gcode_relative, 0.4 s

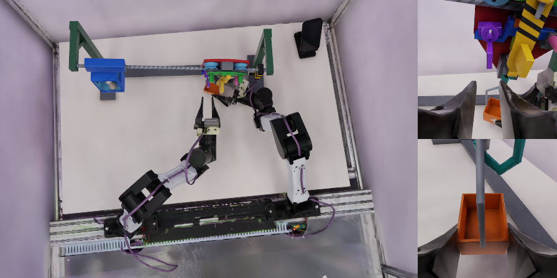R 482 -66 75, 44 90 2, 89 -44 10, 52. L 384 -17 255, 95 -9 29, -9 -100 0, 26. Camera 40 21 1391, 19 -3 -98, -10 -99 1

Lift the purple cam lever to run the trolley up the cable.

T1 G91 G1 X0.1 Y-1.0 Z-1.2 A-0.1 B-0.1 C-0.3 S10.4
T2 G91 G1 X9.1 Y0.5 Z0.7 A0.3 B0.3 C0.1 S25.6
